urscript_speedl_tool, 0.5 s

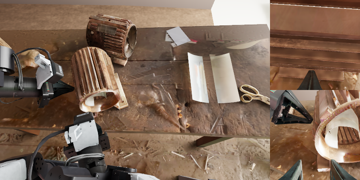R -168 412 112, -41 30 86, 91 19 37, 36. L -236 422 227, 68 67 30, 41 -1 -91, 0. Camera 554, -5 89 46, 100 5 0

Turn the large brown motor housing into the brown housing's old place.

speedl(in_tool([0.001, -0.002, 0.001, 0.01, 0.01, 0.01]), a=5) # right
rq_move(160) # right
speedl(in_tool([0.001, 0.000, 0.000, 0.00, 0.00, 0.00]), a=5) # left
rq_move(255) # left
